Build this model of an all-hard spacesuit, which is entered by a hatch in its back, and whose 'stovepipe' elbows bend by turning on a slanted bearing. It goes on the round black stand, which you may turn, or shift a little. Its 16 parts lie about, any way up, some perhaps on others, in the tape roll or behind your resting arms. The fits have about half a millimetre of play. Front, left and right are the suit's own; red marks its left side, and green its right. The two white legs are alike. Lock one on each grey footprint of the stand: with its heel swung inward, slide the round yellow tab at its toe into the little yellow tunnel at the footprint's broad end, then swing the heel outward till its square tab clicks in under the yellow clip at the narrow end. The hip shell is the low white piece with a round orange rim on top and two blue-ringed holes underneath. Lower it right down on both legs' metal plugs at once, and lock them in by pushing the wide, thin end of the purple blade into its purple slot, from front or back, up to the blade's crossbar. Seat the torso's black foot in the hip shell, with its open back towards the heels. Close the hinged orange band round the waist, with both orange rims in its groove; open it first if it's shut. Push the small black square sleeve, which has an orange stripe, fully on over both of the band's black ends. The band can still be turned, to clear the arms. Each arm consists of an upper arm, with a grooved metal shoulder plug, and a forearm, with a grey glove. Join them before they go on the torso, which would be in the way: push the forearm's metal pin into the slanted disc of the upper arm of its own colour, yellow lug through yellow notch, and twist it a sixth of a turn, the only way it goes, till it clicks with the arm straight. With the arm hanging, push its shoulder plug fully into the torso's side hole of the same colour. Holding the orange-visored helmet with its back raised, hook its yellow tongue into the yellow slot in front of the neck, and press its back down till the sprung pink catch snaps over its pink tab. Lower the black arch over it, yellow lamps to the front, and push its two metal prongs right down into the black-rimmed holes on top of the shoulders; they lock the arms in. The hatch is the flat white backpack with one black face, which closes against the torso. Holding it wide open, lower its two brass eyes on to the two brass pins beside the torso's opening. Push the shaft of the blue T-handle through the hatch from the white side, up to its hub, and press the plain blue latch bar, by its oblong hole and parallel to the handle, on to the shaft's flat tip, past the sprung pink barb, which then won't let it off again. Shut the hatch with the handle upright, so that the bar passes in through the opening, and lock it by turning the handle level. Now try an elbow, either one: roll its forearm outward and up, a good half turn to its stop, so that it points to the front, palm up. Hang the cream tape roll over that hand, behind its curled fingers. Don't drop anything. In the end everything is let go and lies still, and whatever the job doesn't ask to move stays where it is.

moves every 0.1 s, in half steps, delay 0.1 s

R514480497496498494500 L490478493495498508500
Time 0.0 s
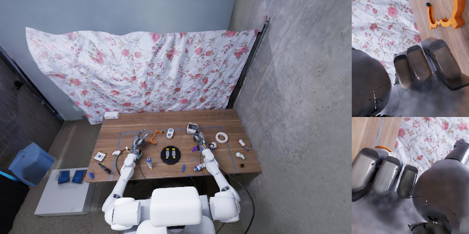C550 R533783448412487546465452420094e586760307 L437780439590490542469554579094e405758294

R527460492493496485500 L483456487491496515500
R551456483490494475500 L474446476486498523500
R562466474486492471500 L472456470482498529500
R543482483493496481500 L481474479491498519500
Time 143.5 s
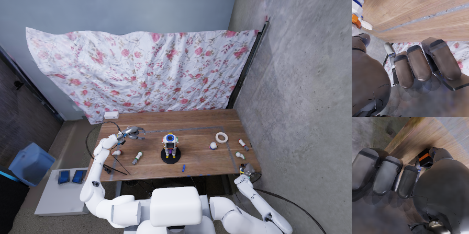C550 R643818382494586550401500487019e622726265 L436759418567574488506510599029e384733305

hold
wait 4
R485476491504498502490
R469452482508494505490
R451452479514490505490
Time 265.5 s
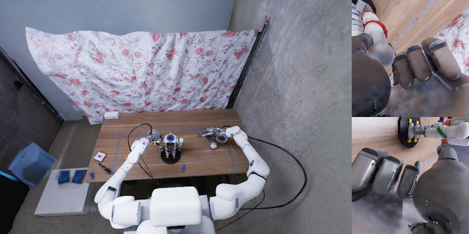C550 R550767423413528459507425434042e614713329 L467765409494600507498492600027e397748305

L508500501
L510498501e495492510
L512498501e495490512
L512500501
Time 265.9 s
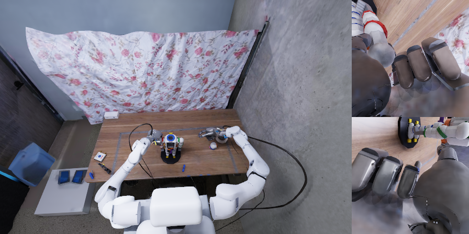C550 R550767423413528459507425434042e614713329 L468765410494600507497493600027e397748306

L510500499
L500500500
hold
L498500500
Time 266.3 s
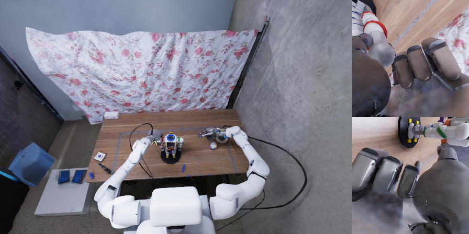C550 R550767423413528459507425434042e614713329 L468765410494600507498493600027e397747306

hold
hold
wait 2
L500500500500498500514
L500500500500498500507
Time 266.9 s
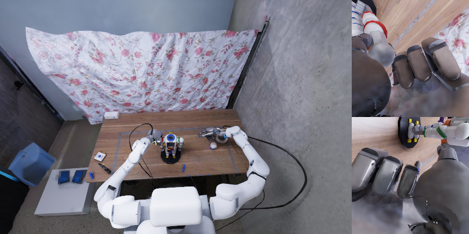C550 R550767423413528459507425434042e614713329 L468765410494600508497492600027e396747306

L498498498500500500520
L494498496500500500516
L492498499500500502508
L494500500
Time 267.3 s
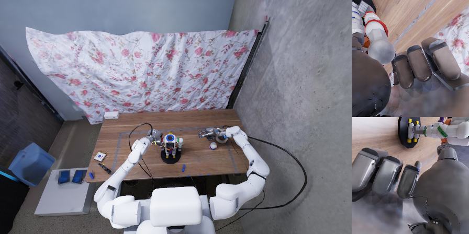C550 R550767423413528459507425434042e614713329 L467765410494600508498492600045e396747306

hold
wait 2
R508506501507494486500 L468498500
R518514503512488473500 L440494498500498498500
R516506507514486473500 L424482495503496492500
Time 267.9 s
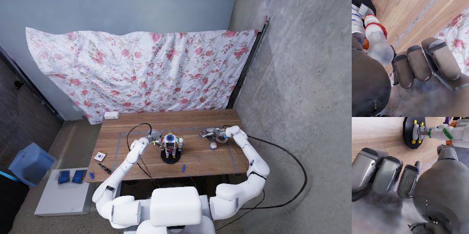C550 R552770422418538457502427432042e614712329 L463764409495600508498492600045e393745303

R514500507514488477500 L425476487503496486500
R506500504511490483500 L437476488503494488500
R510504503511488479500 L451464481503494482500
R516508503514488475500 L464450471504496474500
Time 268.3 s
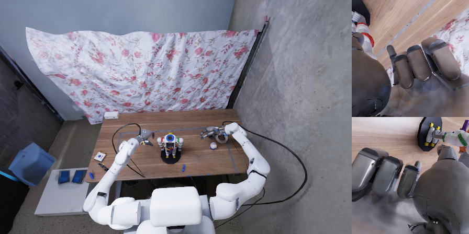C550 R555773423430555454496433426042e614709331 L452758406507599509496492600045e387743293

R508500505511490483500 L467460480503494480500
R510502505509490483500 L469458480503494480500
R514508503512488477500 L474448472504496474500
R506502502509490481500 L469454478503494478500
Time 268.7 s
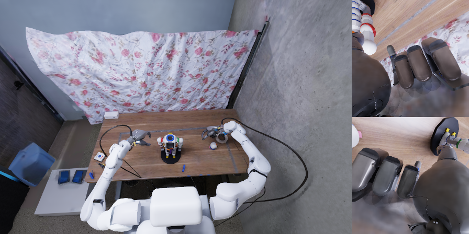C550 R558775424443568454492440421042e615707331 L447748401524597511492490599045e387744284

R510504503509490481500 L469454478504492476500
R516510503512488477500 L472448472504494472500
R510506503509490483500 L473460478503496478500
R510506503511488479509 L473462480503494480500
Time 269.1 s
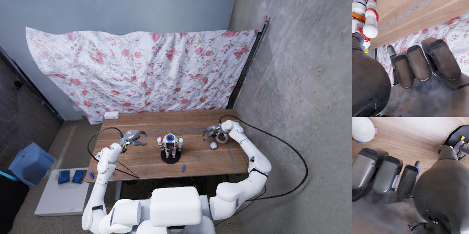C550 R560777424457578455489446416042e615706332 L442738396539591515487490599045e390748277

R520512503514486471509 L474458476504494474500e514514467
R518514501514484471513 L481474485503496484500e508508476
R518516503514484471510e502504496 L488496495
R518516501514484469513
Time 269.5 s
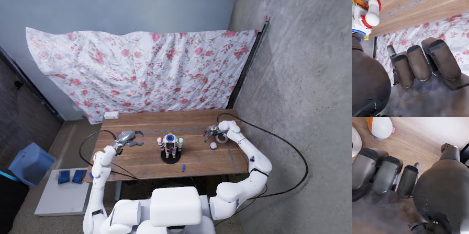C550 R566781425481590461488458410058e615705331 L439732393549586517484489598045e392750273

R514516499514484471510
R514520497514484471513
R518520499514484469510
R516520499514484469513
